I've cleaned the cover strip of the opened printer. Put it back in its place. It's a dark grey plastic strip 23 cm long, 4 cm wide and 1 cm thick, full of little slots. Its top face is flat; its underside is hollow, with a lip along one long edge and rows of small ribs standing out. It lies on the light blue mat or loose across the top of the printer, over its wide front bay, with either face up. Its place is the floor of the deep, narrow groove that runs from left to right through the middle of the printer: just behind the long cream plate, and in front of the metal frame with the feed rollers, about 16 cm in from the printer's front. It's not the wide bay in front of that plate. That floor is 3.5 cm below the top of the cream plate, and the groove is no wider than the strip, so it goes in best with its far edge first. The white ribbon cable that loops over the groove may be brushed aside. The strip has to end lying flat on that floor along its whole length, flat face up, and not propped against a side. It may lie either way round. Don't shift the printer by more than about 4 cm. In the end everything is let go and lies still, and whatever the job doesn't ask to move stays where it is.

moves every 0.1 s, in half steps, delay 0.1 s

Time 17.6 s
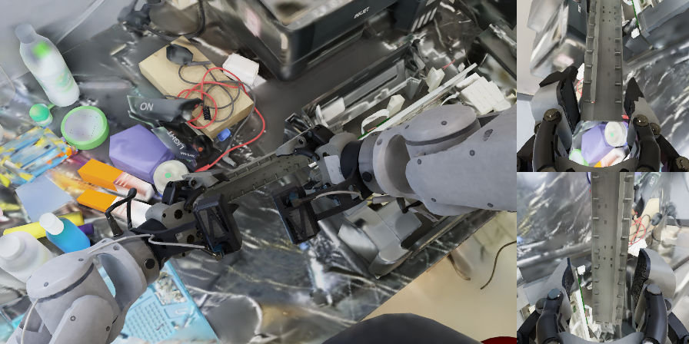C565 R513671332438572531462438569061e593566280 L491675324563533570535568436043e425663205

R515470492484502486500 L502502498521502511490
R504462503484500484494 L503506494526502516490
R495468503482500483494 L501504496532500519490
R489474505481502481492 L503508494532502519490
R489478505479502479495 L503508494530502518490
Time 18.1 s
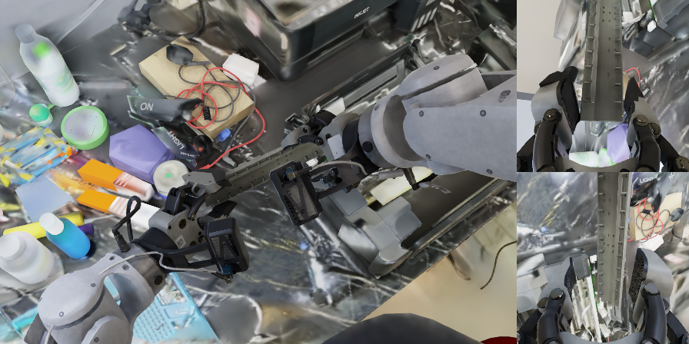C565 R515665329451586516455460580055e590563275 L491674324560522577524587457043e424664201

R485482506479502479493 L501506496532500519490
R481488507479502479500 L503506496532502517490
R477496507481502481493 L503510494528502516490
R475500508484502486495 L498510498522500515490
R479502507488502486500 L500508498518500513490
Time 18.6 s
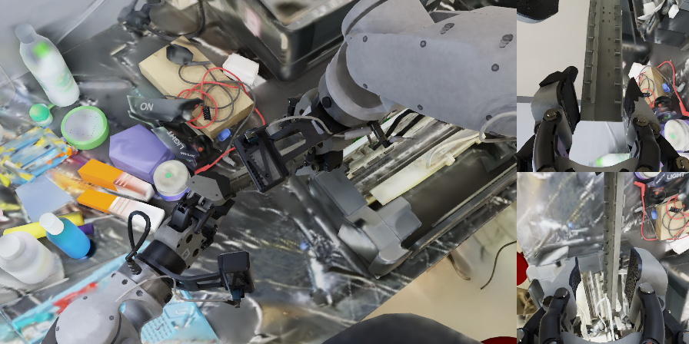C565 R511662330467594499452484586045e577563278 L491674324558509581509598483043e424665199

R489502505493500491500 L500506498509500505490
R492502503495500493500e486510514 L500508498507500505490
R490502503491502493500e483512518 L500504500511500508490
R484502502489502494500 L500506498513500508490
R485504504491500493500 L500504498513502508490
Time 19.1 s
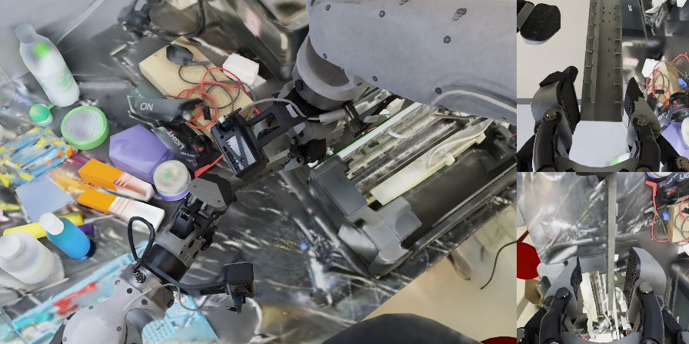C565 R507662330473596491452495588044e572567282 L490674324557502582503600495043e424666198

R489504505493500491500 L502506498511502508490
R486500498492500499500 L500504500506500503490
R490498497495500503500 L502504500
hold
hold
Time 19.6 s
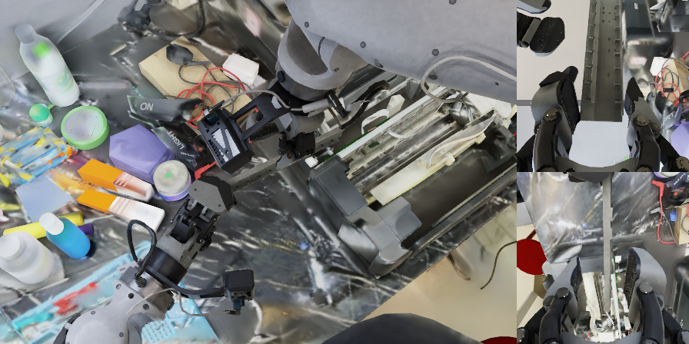C565 R506662331477597488452500588044e576572291 L490675323557500582500600500043e424666198

hold
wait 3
R498520500500500502489
R494534499498500502489
R497538495496498501493
R498522498e515520522
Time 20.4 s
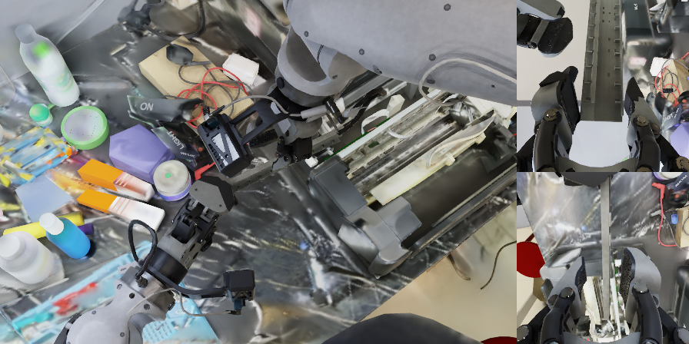C565 R505667331476596487452500588034e576574293 L491675323557500582500600500043e425666198

R498516498498500502492e517520521
R494516497498500502493
R498520498500500500495
R498518500
R498514498498498502500e512518516
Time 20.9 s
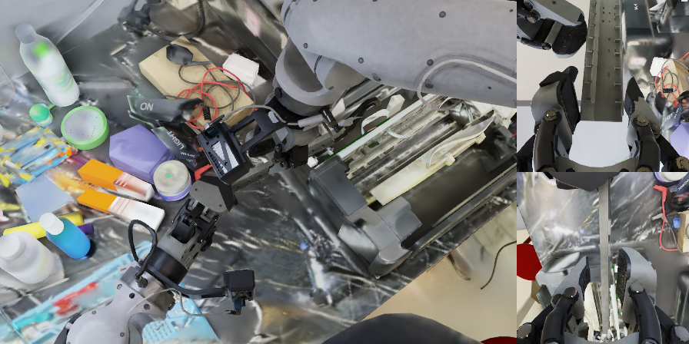C565 R505671331475596487452500588026e578577297 L491675323557500582500600500043e425666198

R498514498e514520518
R498514500
R498510500
R500506500500500500474
R500502500500500500474
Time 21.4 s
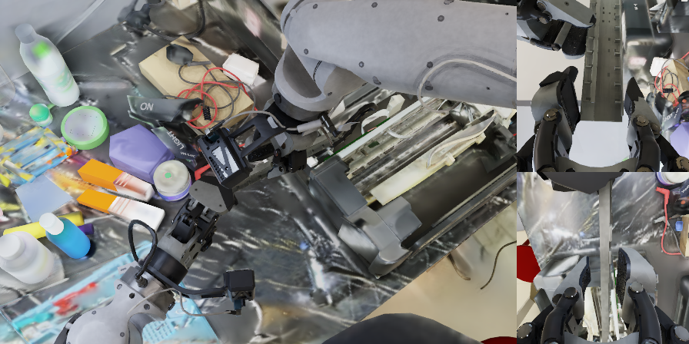C565 R504674330475596486451500587014e579580299 L491675323557500582500600500043e425666198

R500500500500500500486
R500500500500500500492
R500500500500500500492
R500500500500500500492
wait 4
L500500500500500502520
L500500500500500502520
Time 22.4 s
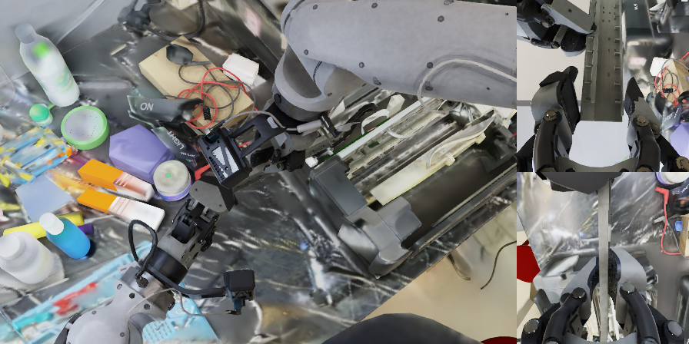C565 R504674330475596486451500587008e579580299 L491675323557500582500600500046e425666198

L500500498500500500515
hold
hold
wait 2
R527510508504500503493 L476498486
R555520514509498505493 L449498472
